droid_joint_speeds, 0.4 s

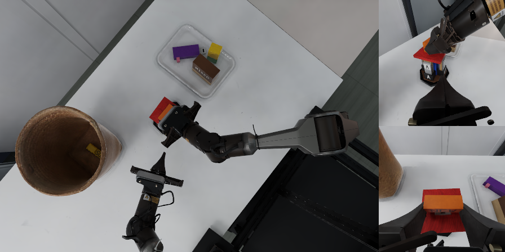R joints 52 119 -91 -52 42 81, 444 15 148, 74 1 -68, 1 -100 -1, 60. L joints 2 107 -49 88 -62 -43, 374 126 146, 37 -85 -37, -92 -40 -1, 0. Camera 335 44 938, 5 -6 -100, -77 -64 0

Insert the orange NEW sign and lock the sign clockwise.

[0.00, 0.00, -0.01, 0.03, 0.02, -0.03, 0.16, 0.33, -0.17, 0.07, 0.32, -0.20, -0.09, 0.47]
